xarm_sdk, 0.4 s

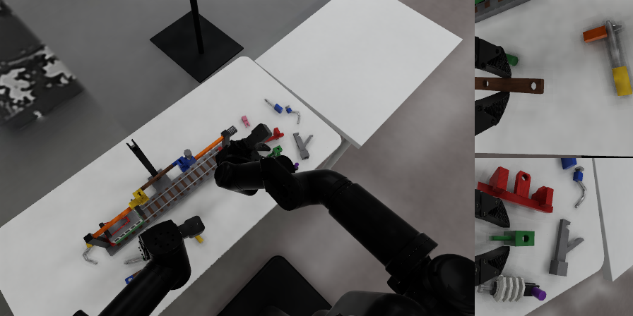R 479 -394 35, -17 -68 -71, -97 25 -1, 27. L 456 146 62, 3 25 -97, -97 25 3, 18. Camera 242 6 1053, 28 -27 -92, -69 -72 0
right.set_servo_cartesian([479.1, -393.6, 35.4, -179.1, -44.7, -105.2])
right.set_gripper_position(269)
left.set_servo_cartesian([456.0, 145.8, 61.6, 178.3, 14.3, -104.7])
left.set_gripper_position(178)

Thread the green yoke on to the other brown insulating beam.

right.set_servo_cartesian([478.1, -395.3, 29.8, -179.2, -44.7, -105.1])
right.set_gripper_position(279)
left.set_servo_cartesian([456.1, 145.9, 61.8, 178.4, 14.3, -104.6])
left.set_gripper_position(0)
